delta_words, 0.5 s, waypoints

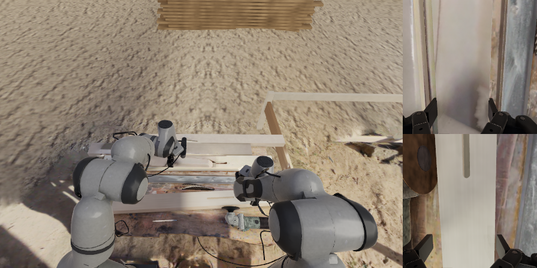R 271 1083 446, 0 100 0, -4 0 100, 88. L -171 1091 668, 0 100 0, -1 0 -100, 70. Camera 1150, 0 78 63, 100 -1 0

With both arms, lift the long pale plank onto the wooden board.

R right 0 L left 1 up 4 near 1 tipaway 0 open 18
